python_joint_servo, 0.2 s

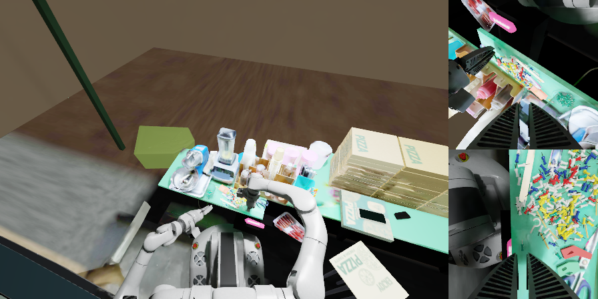R joints 17 -28 -120 -85 64 -62 36, 529 -145 36, 0 0 -100, 94 -34 0, 13. L joints 102 44 -14 -137 68 -47 -37, 483 115 160, 66 -54 -52, 16 78 -61, 15. Camera -47 35 1247, 68 -1 -73, -1 -100 1
right.servo_j([0.300, -0.484, -2.086, -1.489, 1.117, -1.074, 0.621])
right.gripper.move(0.013)
left.servo_j([1.778, 0.769, -0.250, -2.384, 1.180, -0.816, -0.644])
left.gripper.move(0.015)

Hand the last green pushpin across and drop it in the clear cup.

right.servo_j([0.292, -0.485, -2.086, -1.488, 1.111, -1.066, 0.619])
right.gripper.move(0.015)
